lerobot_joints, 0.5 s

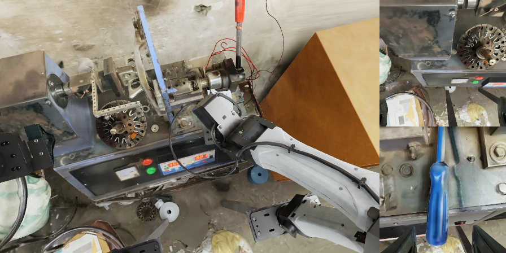R joints 30 84 47 -31 16 32, 294 -110 377, 45 -5 -89, -9 -100 1, 49. L joints 14 77 98 -83 6 12, 278 281 616, 47 1 -88, 1 -100 -1, 98. Camera 122 17 1015, 28 -7 -96, -26 -97 0
{"right_j1.pos": 30.3, "right_j2.pos": 84.2, "right_j3.pos": 47.3, "right_j4.pos": -31.0, "right_j5.pos": 15.5, "right_j6.pos": 32.1, "right_grip.pos": 50, "left_j1.pos": 13.9, "left_j2.pos": 77.4, "left_j3.pos": 97.7, "left_j4.pos": -83.0, "left_j5.pos": 6.1, "left_j6.pos": 12.2, "left_grip.pos": 100}

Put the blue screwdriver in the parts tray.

{"right_j1.pos": 31.0, "right_j2.pos": 87.9, "right_j3.pos": 45.5, "right_j4.pos": -24.4, "right_j5.pos": 17.8, "right_j6.pos": 34.4, "right_grip.pos": 49, "left_j1.pos": 13.9, "left_j2.pos": 77.4, "left_j3.pos": 97.7, "left_j4.pos": -83.0, "left_j5.pos": 6.1, "left_j6.pos": 12.2, "left_grip.pos": 100}
